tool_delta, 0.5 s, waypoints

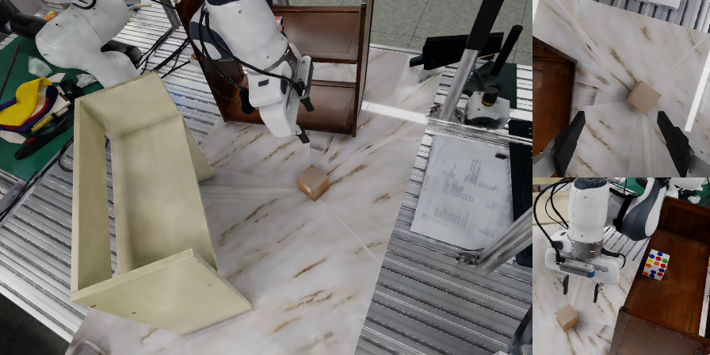R -8 566 492, 30 95 -4, -18 1 -98, 84. Camera 771, -15 84 53, 98 18 0

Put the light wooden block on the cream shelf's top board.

R488549595492455561501
